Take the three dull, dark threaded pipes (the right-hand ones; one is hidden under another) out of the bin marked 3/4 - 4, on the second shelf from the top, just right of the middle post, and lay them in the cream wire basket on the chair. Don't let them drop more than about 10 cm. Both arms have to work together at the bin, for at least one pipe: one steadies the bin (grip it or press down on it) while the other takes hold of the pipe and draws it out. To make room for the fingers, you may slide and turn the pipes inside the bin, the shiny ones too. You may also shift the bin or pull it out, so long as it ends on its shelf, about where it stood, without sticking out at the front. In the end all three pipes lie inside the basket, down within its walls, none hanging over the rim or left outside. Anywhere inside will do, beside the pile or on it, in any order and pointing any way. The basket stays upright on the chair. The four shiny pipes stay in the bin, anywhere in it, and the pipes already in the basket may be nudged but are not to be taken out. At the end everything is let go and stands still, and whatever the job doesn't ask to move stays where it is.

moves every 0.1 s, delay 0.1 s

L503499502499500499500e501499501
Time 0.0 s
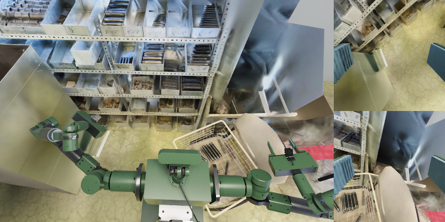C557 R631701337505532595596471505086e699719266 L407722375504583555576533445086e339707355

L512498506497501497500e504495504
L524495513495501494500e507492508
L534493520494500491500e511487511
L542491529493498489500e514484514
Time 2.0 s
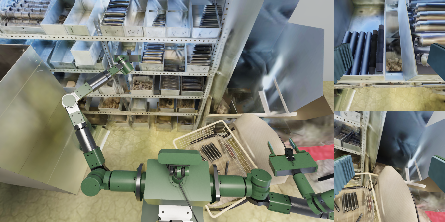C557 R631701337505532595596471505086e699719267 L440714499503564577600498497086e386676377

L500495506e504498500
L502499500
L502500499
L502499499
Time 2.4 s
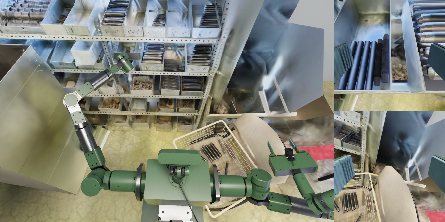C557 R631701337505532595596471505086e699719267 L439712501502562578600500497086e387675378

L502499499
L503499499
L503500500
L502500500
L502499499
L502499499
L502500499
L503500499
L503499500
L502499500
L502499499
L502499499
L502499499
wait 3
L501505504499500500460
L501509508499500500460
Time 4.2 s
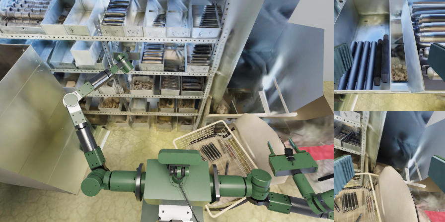C557 R631701337505532595596471505086e699719267 L440712501503562579600500496070e388675378

L501511509498500500460
L501511509498500500476
L501511509498500499491
L501511509
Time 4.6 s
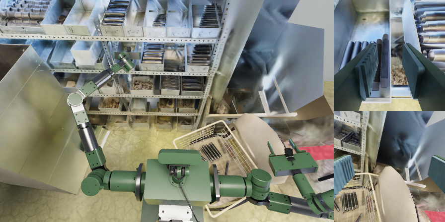C557 R631701337505532595596471505086e699719267 L439717505502564577600500497026e391678381

L501512509498499500500
L501511509497500500500
L502511509
L501511509498500500500
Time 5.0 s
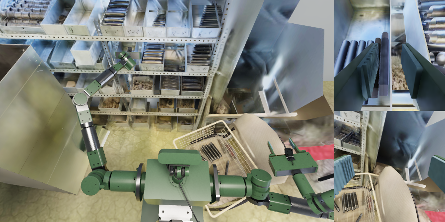C557 R631701337505532595596471505086e699719267 L439721509502566575600500497026e395681384

L501511508
L501511508
L500511509499500500500
L501511510
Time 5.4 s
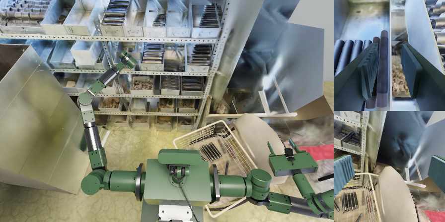C557 R631701337505532595596471505086e699719267 L440726513502568574600500497026e399685386

L502511510
L501511509
L500511509
L501511509
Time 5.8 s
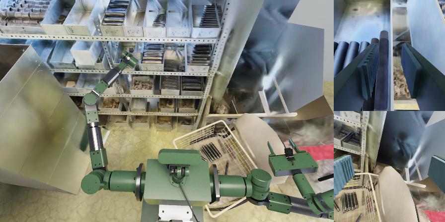C557 R631701337505532595596471505086e699719267 L440730517502568573600500497026e402689389

L501506505
L501502501499500500474
L501500500499500500474
L501500500500500500490
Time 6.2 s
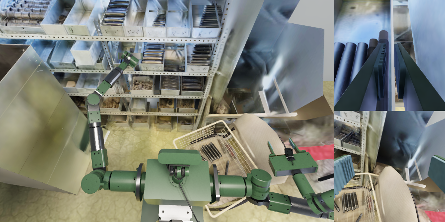C557 R631701337505532595596471505086e699719267 L440732519502568573600500497003e405691390

hold
hold
hold
L502496500
L502491500
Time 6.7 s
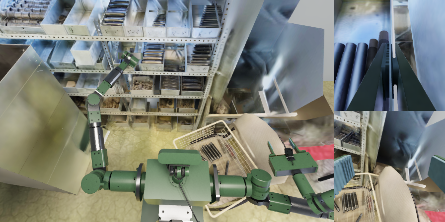C557 R631701337505532595596471505086e699719267 L440732519502568573600500497003e406691390

L504487500
L506483500
L507481500
L508481500499500500497
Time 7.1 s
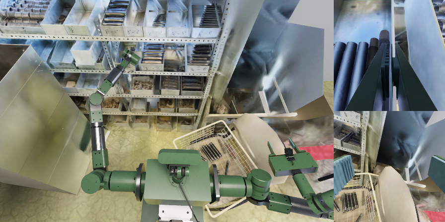C557 R631701337505532595596471505086e699719267 L443727518503570572600499497003e410690390

L507484500e520499502
L506486500
L503492501
L501495502
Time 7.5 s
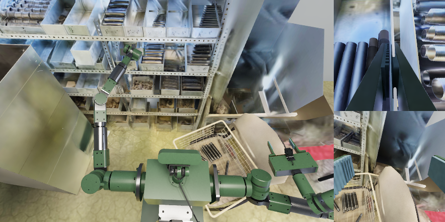C557 R631701337505532595596471505086e699719267 L445723518503571570600498499003e415690390

L500497501
L499497501
L499497501
L500497501
L500498501
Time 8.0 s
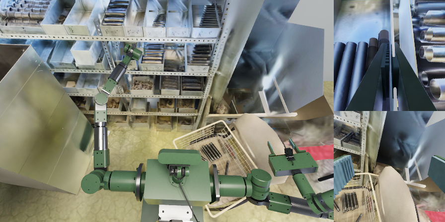C557 R631701337505532595596471505086e699719267 L446723517503571570600498498003e415690390

L499498501
L500498501
L500497501
L499497500
hold
L500498501
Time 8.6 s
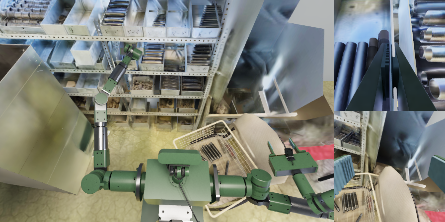C557 R631701337505532595596471505086e699719267 L446723517503571570600498498003e415690390

L500498501
L500498501
L500498501
L499498501
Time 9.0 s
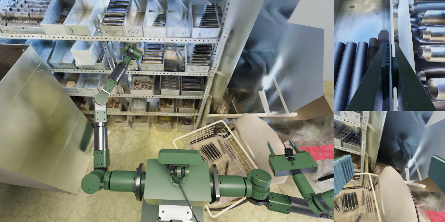C557 R631701337505532595596471505086e699719267 L446723518503571571600498498003e415690390

hold
L500498500e502499500
L501496498e499497499
L501494494500501501498e495494497
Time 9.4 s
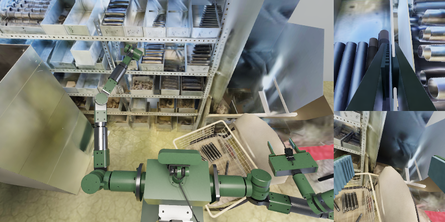C557 R631701337505532595596471505086e699719267 L447723517503571570600498498003e414689390

L500492490e491490495
L500490486499500501498e486486493
L500489483e485485491
L500488479499501501498e479482488
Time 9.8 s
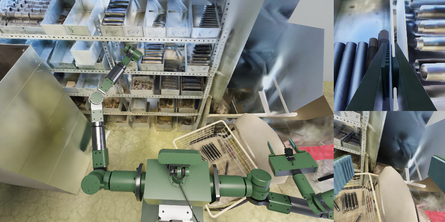C557 R631701337505532595596471505086e699719267 L447721512503572569600498498003e410685388

L500489475e476481486
L498489471500501501498e473479483
L498489466499501501498e471479481
L498489462e470480479
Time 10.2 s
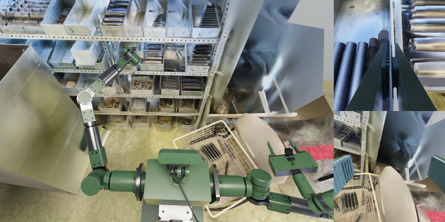C557 R631701337505532595596471505086e699719267 L447717498503574567600499497003e397676381

L498491459e469481477
L497493455500502501498e468482474
L496494452e468483472
L496496450e468485471
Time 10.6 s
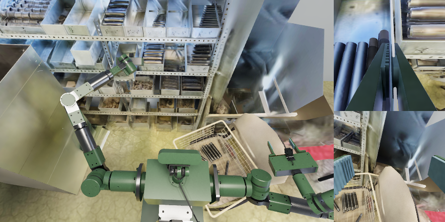C557 R631701337505532595596471505086e699719267 L445715478503575567600499497003e384668371

L496498448501502501498e469487470
L496499449502502501498e470490471
L495501449502502501498e472492471
L495504450502502501498e474494472
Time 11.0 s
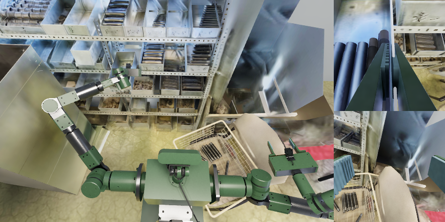C557 R631701337505532595596471505086e699719267 L443717456504574567600499495003e372664360

L495504453502502501498e476497474
L495504455502503501498e477498475
L495505461502502500498e480500478
L496505465502502500498e483501481
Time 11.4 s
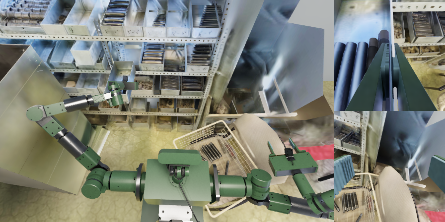C557 R631701337505532595596471505086e699719267 L441720436506573569600499493003e362662351

L496505469502502501498e486501483
L496504476502502501498e489501487
L497502484e493501491
L499500491e496500495
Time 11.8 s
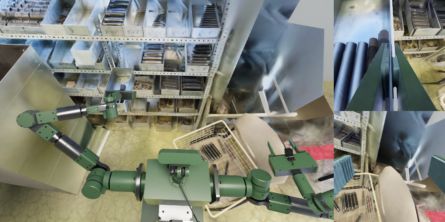C557 R631701337505532595596471505086e699719267 L439722425508572569600498491003e357663345

L499499497e499500498
hold
L500498501
L500498501
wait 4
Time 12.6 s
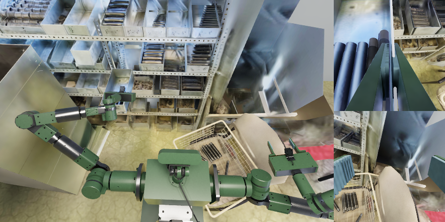C557 R631701337505532595596471505086e699719267 L439722424508571570600498491003e356663344

hold
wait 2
L502503501500501501498e501501503
L507512504500503502498e504504511
L514524506500505503498e507509521
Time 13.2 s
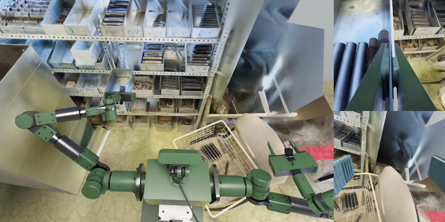C557 R631701337505532595596471505086e699719267 L439723425508571570599500489003e357664346

L522537507499508504498e511515532
L531548505498511505498e514522540
L539557501497513505498e518530547
L546563495496515503498e519538549
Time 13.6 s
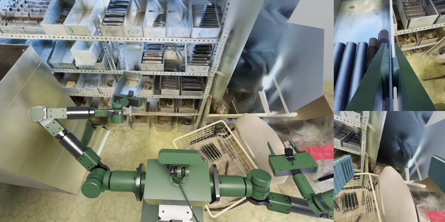C557 R631701337505532595596471505086e699719267 L452742427514572568596506474003e363674361

L553568487496517501498e521547549
L558569477496518499498e522554547
L561566467495519497498e523560542
L562561457494519495497e523565536
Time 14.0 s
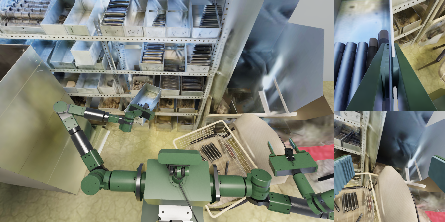C557 R631701337505532595596471505086e699719267 L473765420529575560588505452003e371691377

L562554450494518492498e522568529
L558544446494516490497e521567522
L551533447495514490498e519563514
L543524451495512490497e516556508
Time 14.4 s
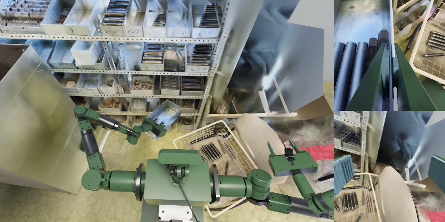C557 R631701337505532595596471505086e699719267 L497786399551574544572491432003e380718388

L534516458495509491498e513546503
L525509467496506493498e510535501
L515505480497504496497e506521500
L506502492e502508500
